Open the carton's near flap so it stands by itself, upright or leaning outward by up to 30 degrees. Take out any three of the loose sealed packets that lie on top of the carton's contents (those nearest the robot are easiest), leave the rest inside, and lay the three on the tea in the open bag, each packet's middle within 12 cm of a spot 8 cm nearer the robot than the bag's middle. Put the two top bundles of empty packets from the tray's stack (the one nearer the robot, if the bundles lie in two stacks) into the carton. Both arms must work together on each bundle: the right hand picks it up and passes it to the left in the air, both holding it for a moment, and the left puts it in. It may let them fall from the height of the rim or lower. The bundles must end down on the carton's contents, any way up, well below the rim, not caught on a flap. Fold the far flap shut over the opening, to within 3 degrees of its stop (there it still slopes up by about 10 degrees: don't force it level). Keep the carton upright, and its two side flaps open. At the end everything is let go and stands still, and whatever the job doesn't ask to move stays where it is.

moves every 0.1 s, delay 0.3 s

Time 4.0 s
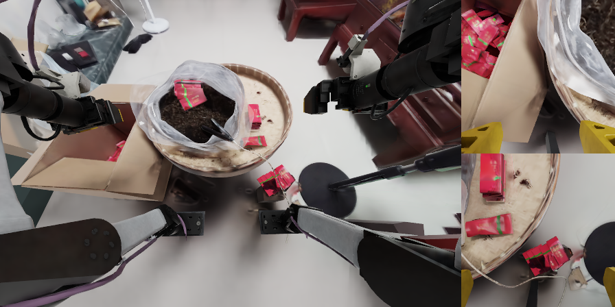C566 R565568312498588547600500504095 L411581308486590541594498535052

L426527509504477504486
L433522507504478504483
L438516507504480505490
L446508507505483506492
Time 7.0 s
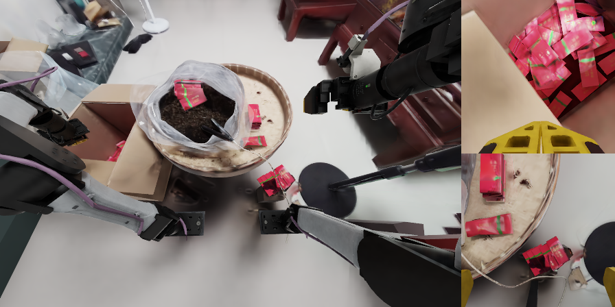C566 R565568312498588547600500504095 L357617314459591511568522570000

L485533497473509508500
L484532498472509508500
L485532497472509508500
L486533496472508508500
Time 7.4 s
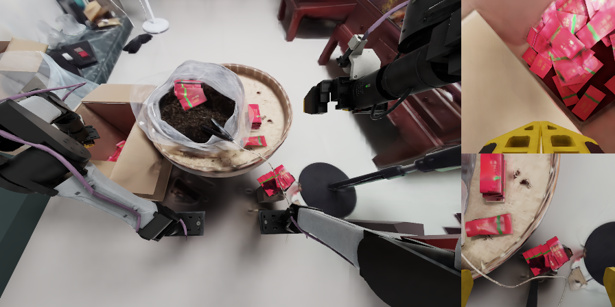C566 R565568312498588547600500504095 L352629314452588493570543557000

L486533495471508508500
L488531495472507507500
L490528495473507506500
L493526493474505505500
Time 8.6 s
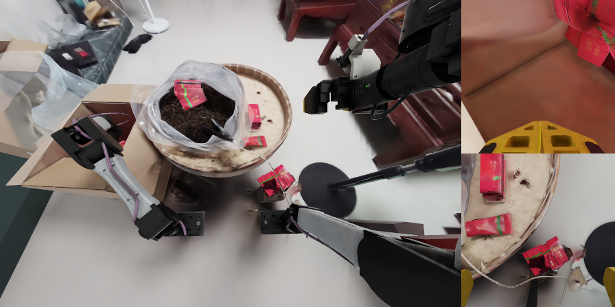C566 R565568312498588547600500504095 L339662312436560452565576507000

L508505482486502497500
L508499482489502497500
L506495485491502498500
L503490488494501499500
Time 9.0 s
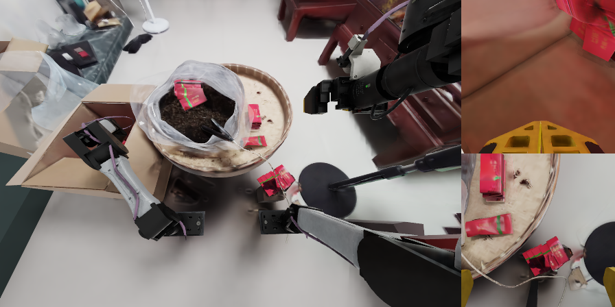C566 R565568312498588547600500504095 L338666310435553446564577499000

L500484489495501501500
L498480489496501502500
L498479492497501502500
L497479496497501502500
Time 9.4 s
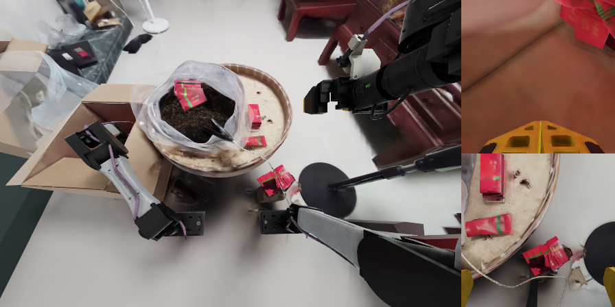C566 R565568312498588547600500504095 L341670306436552444566574493000

L498480499497501501500
L500482498497501501500
L500482498497501500500
L500482498497500500500
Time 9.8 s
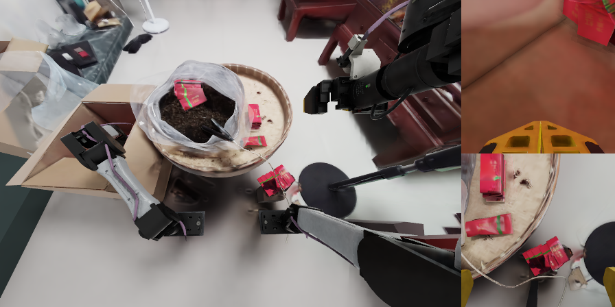C566 R565568312498588547600500504095 L340670304435552444566575493000

L500483498
L501489498
L501495498
L501497497
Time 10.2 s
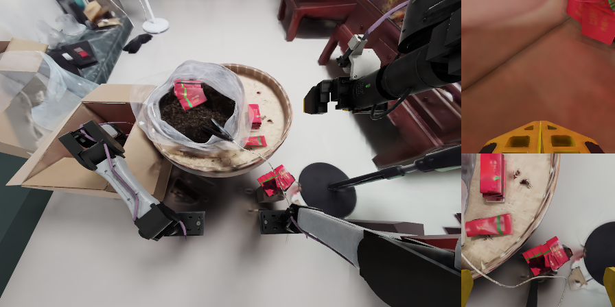C566 R565568312498588547600500504095 L339667305435551444565575492000

L501497497
L500486502500500500500
L499474507502500500500
L499464511504500500500
L499458511506499499500
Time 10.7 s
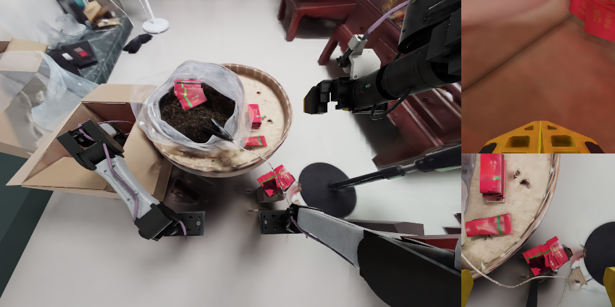C566 R565568312498588547600500504095 L339666305435551444565575492000

L499457509511499499500
L500459507516498498500
L500462504520498497500
L501468502522498496500
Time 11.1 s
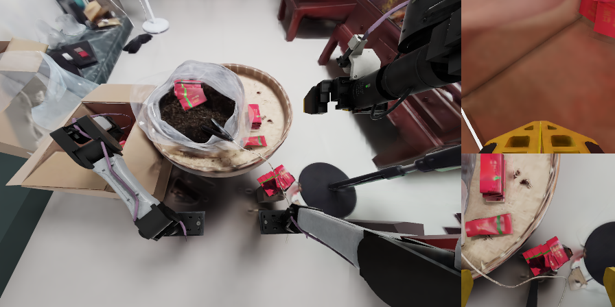C566 R565568312498588547600500504095 L339655309433552447565576493000

L501475499523499495500
L501479499523499495500
L501480496524499495500
L500479494524499494500
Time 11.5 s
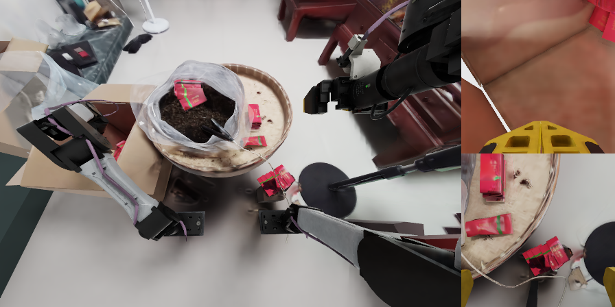C566 R565568312498588547600500504095 L339637311433560456564576506000

L501479491525500494500
L501478489525500494500
L502480487525501493500
L502481487526502493500
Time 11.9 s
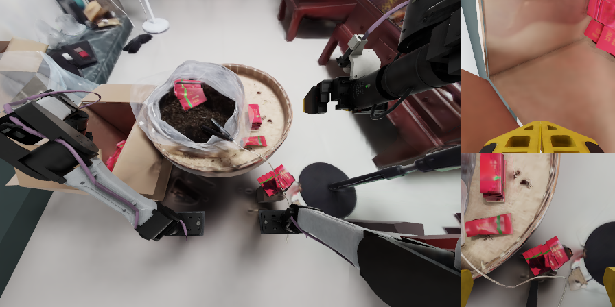C566 R565568312498588547600500504095 L340625307436569467566572522000

L502483485526503493500
L503482484526504493500
L502486482522504494500
L501489483519505495500
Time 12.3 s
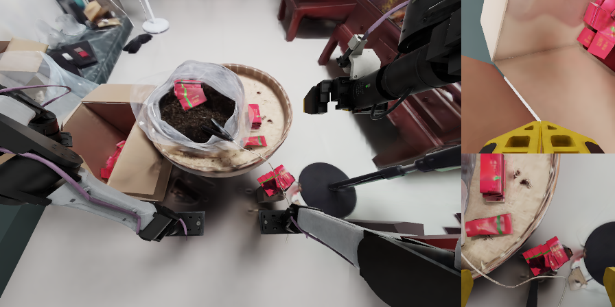C566 R565568312498588547600500504095 L341613297440578480568562538000

L501496489515506496500
L500501492512507496500
L500504495511507496500
L499505496510506497500
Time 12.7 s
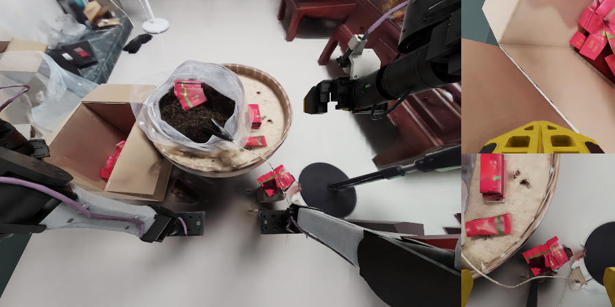C566 R565568312498588547600500504095 L342605286444583492569552550000

L498505501508506498500
L497505503508506498500
L497505505507506499500
L497505503507505499500
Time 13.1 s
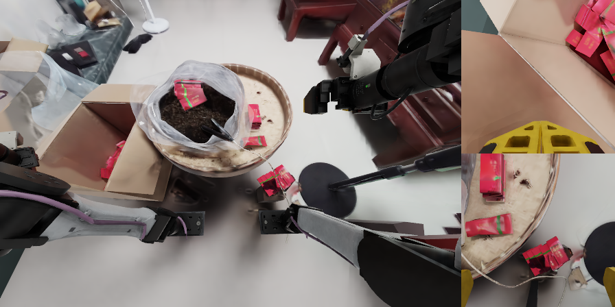C566 R565568312498588547600500504095 L343603279447585497571547552000

L496505503507504499500
L495504504507504500500
L495505504507504500500
L496504504507505500500
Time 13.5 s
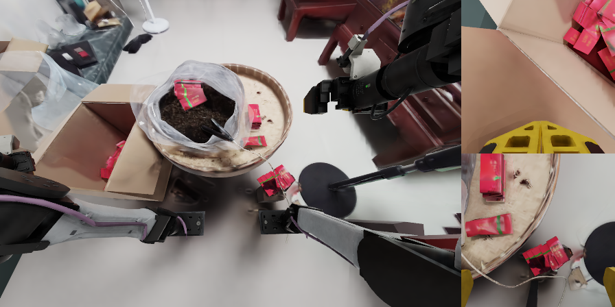C566 R565568312498588547600500504095 L343603276448586499573544553000

L495504507507505500500
L494504509506505501500
L494505512506505501500
L494505512506504501500
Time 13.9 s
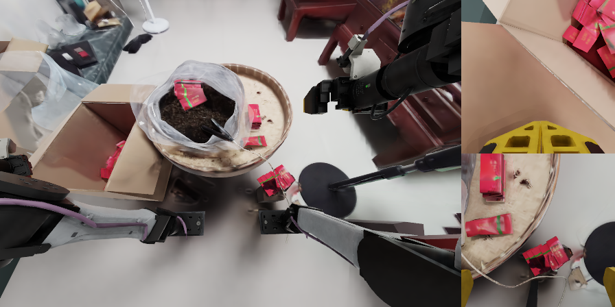C566 R565568312498588547600500504095 L344603273449586500573543554000

L493505512506504501500
L493505512506504501500
L493504511505504501500
L493504509504503501500
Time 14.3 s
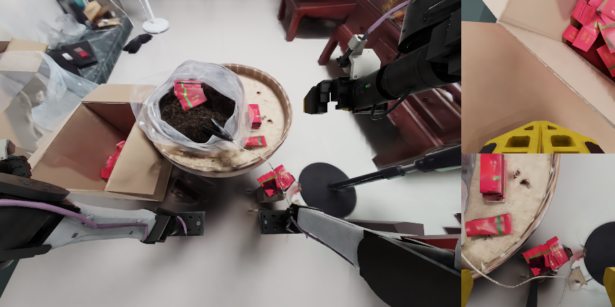C566 R565568312498588547600500504095 L344603273450586501573542553000

L494504507502502501500
L496505504
L498506502
L500506500
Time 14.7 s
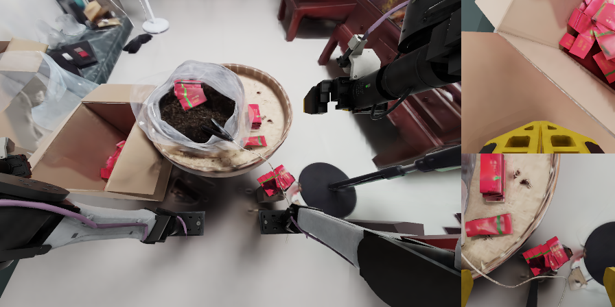C566 R565568312498588547600500504095 L343602275449586506574541553000

L501505500
L501503500
hold
L503508513503497497520
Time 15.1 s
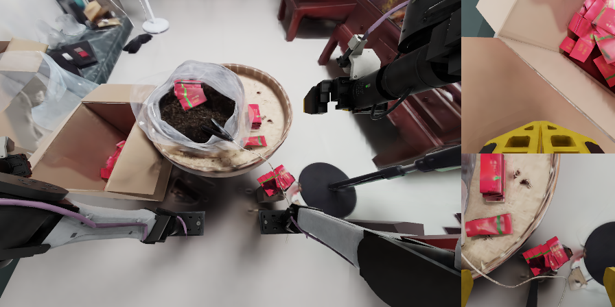C566 R565568312498588547600500504095 L342603275448585507575541553000

L504514526507494495520
L505520536510491493514
L505519544512489493521
L503514545514487495521
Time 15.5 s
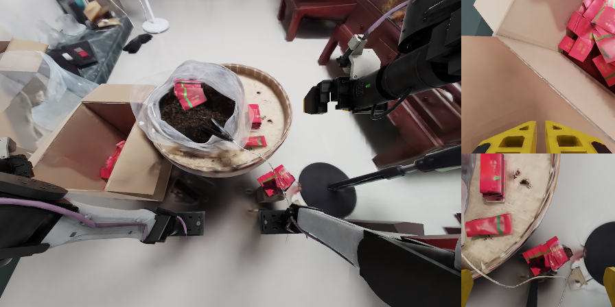C566 R565568312498588547600500504095 L342605276450586507575539554013

L501509544515486496510
L499501530512489498500
L497501531512489498520
L497503535513488498521
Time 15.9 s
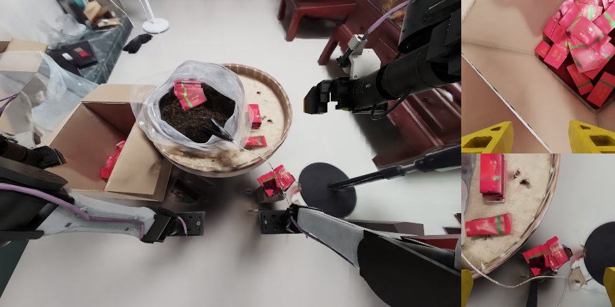C566 R565568312498588547600500504095 L346615289458590510574527562040

L497506539513488497511
L499505533511490497500
L499502530510491498520
L497499525509491499520
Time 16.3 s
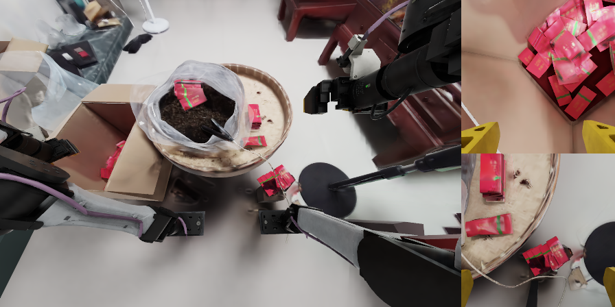C566 R565568312498588547600500504095 L347619298461591515568518571060

L496498524509492499511
L496498522508493499500
L497498520507495499500
L497496517506495500500
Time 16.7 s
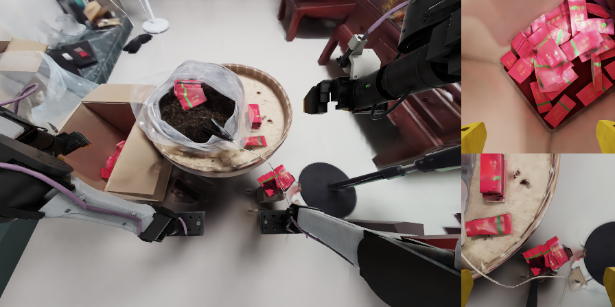C566 R565568312498588547600500504095 L348623306464591518564510576079

L496495516506496501500
L496495515505496501500
L496496515505496500500
L496496515505497500500
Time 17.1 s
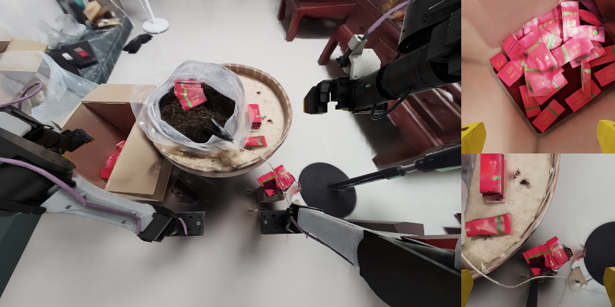C566 R565568312498588547600500504095 L349625310465591521561505579080

L496495512504497501500
L496493509503498501500
L496492508503498502500
L496492507502499502500
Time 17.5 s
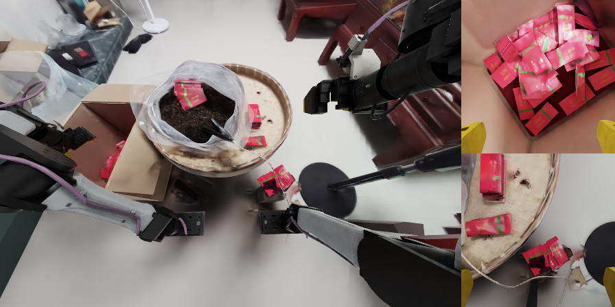C566 R565568312498588547600500504095 L349626313466591523559502581080

L496492506
L497492506
L497494505
L498496503
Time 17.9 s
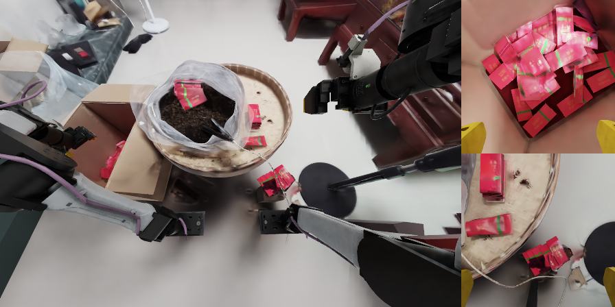C566 R565568312498588547600500504095 L349626314466591523558501582080

hold
hold
hold
hold
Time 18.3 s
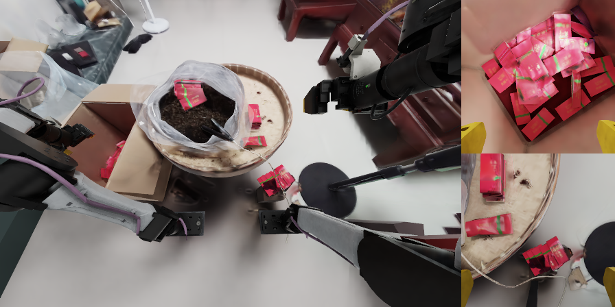C566 R565568312498588547600500504095 L348624316464590525558501582080

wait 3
L501509497500500499500
L501518496499499498500
L501539493498499496500
L502559489496498494500
L503577486495497493500
L500582483496497493500
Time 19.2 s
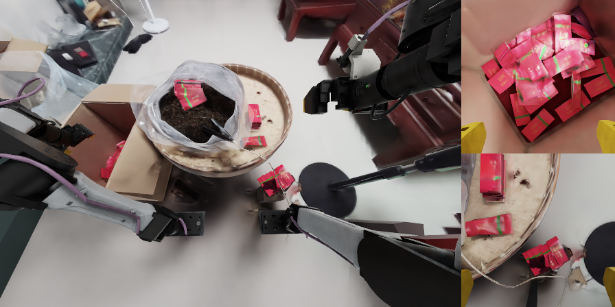C566 R565568312498588547600500504095 L347625316464590525557500582080

L497581482497496494500
L494578483497496495500
L495574485498496496505
L496572486498497496505
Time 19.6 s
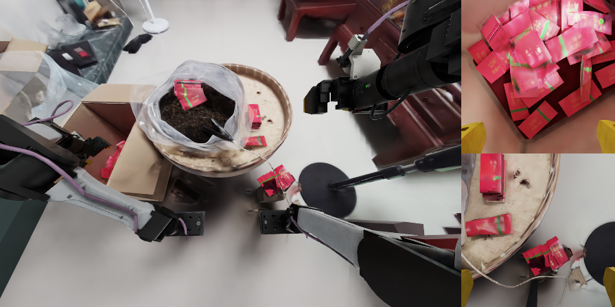C566 R565568312498588547600500504095 L349649312473594518556501583080

L495561488499497497500
L491552491499497498500
L490539493
L491533494500498500500
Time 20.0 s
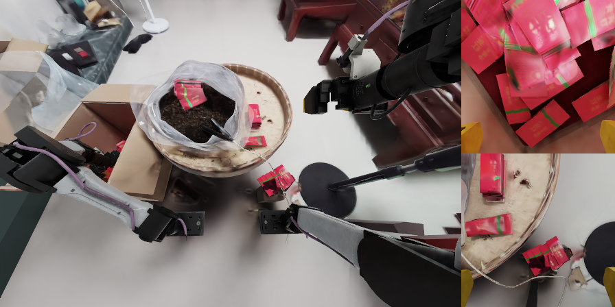C566 R565568312498588547600500504095 L350675307480597512554501584084

L495524494
L496519494500498499500
L498511495
L498505496
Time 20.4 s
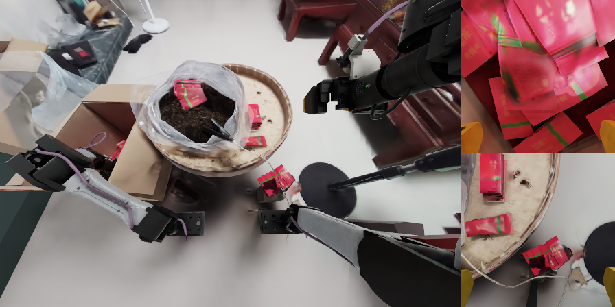C566 R565568312498588547600500504095 L349689305482598510552501585084

L499502495
L500502495
L500502495
L500502496
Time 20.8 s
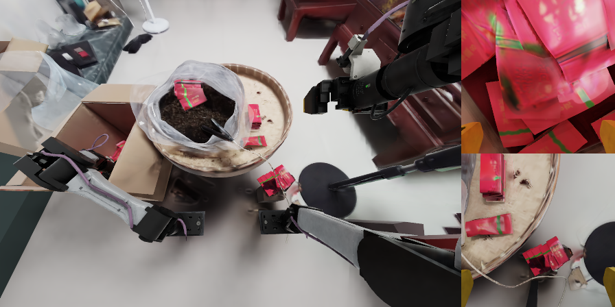C566 R565568312498588547600500504095 L348692305482598510551501586084

L501502497
L502502498
L503502499
L503502499
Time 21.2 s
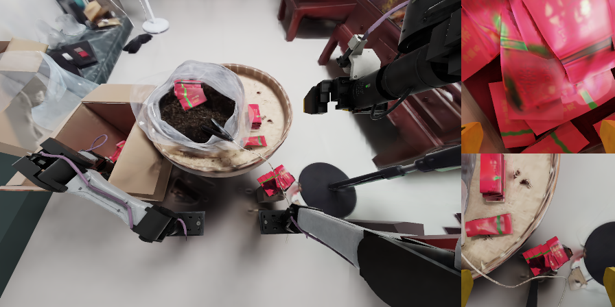C566 R565568312498588547600500504095 L347692304482598510551500586084

L503502499
L503502499
L503502499
L503502499
L502502499
L502501499
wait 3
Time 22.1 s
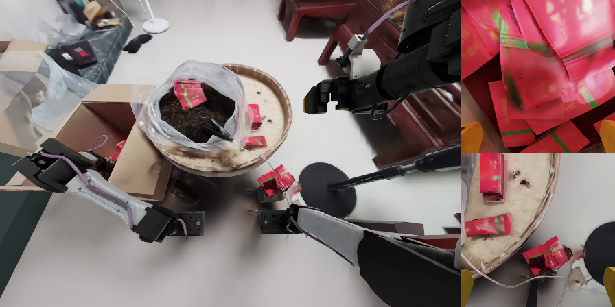C566 R565568312498588547600500504095 L348693304482598510550500586084

L499499501
L499499501
L499499501
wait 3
L498513500
L496524499
L496525499
L496524499
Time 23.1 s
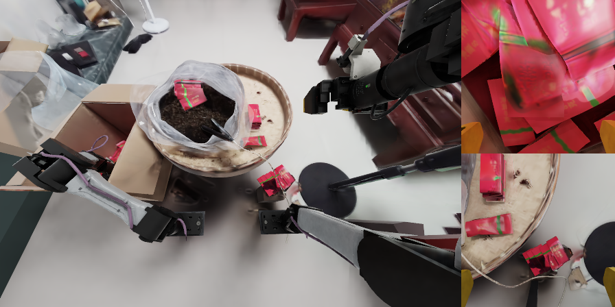C566 R565568312498588547600500504095 L348693304483598510550500586084

L492518500
L487514503501500503500
L488510502501500503500
L492509501
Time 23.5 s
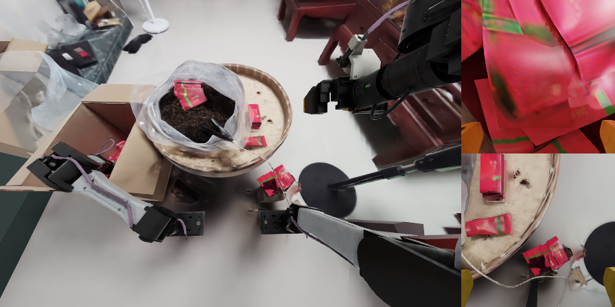C566 R565568312498588547600500504095 L350702303485599508550500586084

L493508501
L492508501
L492508501
L493508501
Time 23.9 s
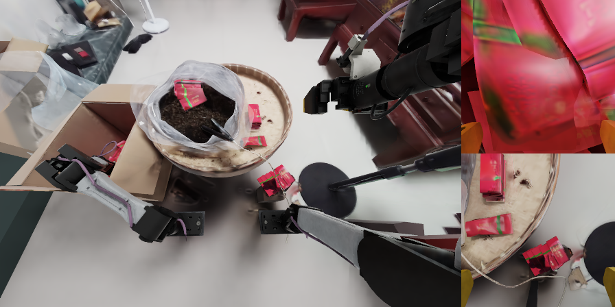C566 R565568312498588547600500504095 L348707303484598509550500586084

L493507501
L494506500
L494503500
L494501500
